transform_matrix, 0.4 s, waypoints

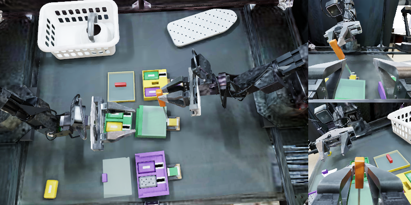R -13 -46 175, 6 97 -25, 95 -13 -29, 16. L -85 46 159, 0 -100 5, -100 0 0, 49. Camera -279 -7 831, 34 -2 -94, -6 -100 0
right matrix: 0.316 0.947 0.059 -0.013 0.215 -0.132 0.968 -0.046 0.924 -0.293 -0.246 0.175; gripper: 0.016
left matrix: 0.005 -1.000 -0.001 -0.085 0.050 0.001 -0.999 0.046 0.999 0.004 0.050 0.159; gripper: 0.049

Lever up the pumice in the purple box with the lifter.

right matrix: -0.006 1.000 -0.010 -0.083 -0.007 0.009 1.000 0.004 1.000 0.006 0.007 0.196; gripper: 0.000
left matrix: 0.004 -1.000 0.008 -0.082 0.041 -0.008 -0.999 0.046 0.999 0.004 0.041 0.155; gripper: 0.051
